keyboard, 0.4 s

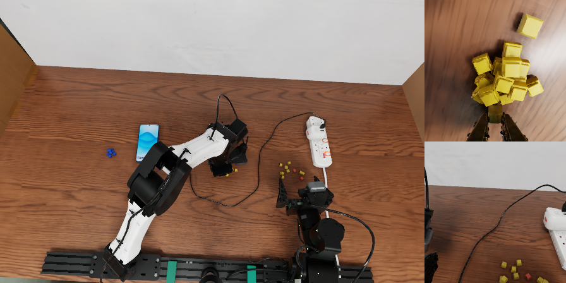R 267 714 243, -5 12 99, 100 -5 5, 95. L 41 870 337, 0 100 0, 25 0 -97, 7. Camera 884, 2 89 46, 100 -2 0

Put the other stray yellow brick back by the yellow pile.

L> a1 s1 x5
